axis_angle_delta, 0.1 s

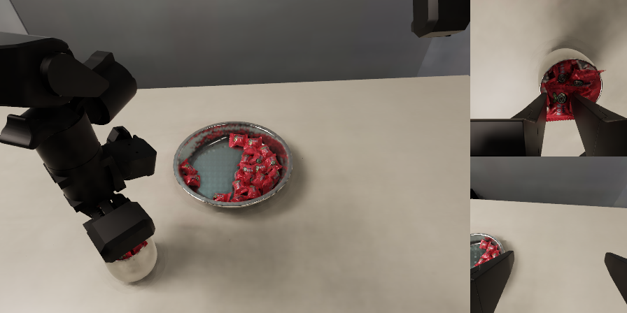R 351 -286 309, 77 0 -63, -1 -100 -1, 86. L 260 171 95, 0 0 -100, -81 -58 0, 21. Camera 0 16 464, 71 -6 -70, -11 -99 -3

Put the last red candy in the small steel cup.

right rotation: -0.13 -0.75 -0.65 0.1
left position: 0.0 0.0 -0.5; rotation: 0.56 0.81 -0.18 0.1; gripper: 3.3
